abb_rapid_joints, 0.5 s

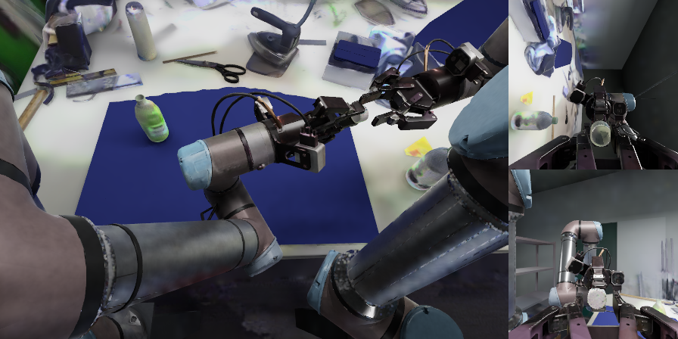R joints 54 -73 93 -19 -56 0, 388 -237 351, -34 94 0, 94 34 0, 45. L joints 28 -70 126 -237 -98 91, 377 -202 349, 34 -94 0, 0 0 100, 30. Camera 69 -2 745, 45 -3 -89, -3 -100 2
T_ROB_R: MoveAbsJ [54.2,-72.9,92.6,-19.1,-55.6,0.2], vmax, fine, tool0;
T_ROB_R: g_MoveTo 45.5;
T_ROB_L: MoveAbsJ [27.9,-69.8,126.5,-237.0,-97.6,90.7], vmax, fine, tool0;
T_ROB_L: g_MoveTo 29.8;

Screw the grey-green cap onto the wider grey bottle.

T_ROB_R: MoveAbsJ [55.3,-74.4,94.7,-19.7,-54.5,0.3], vmax, fine, tool0;
T_ROB_R: g_MoveTo 17.9;
T_ROB_L: g_MoveTo 17.9;
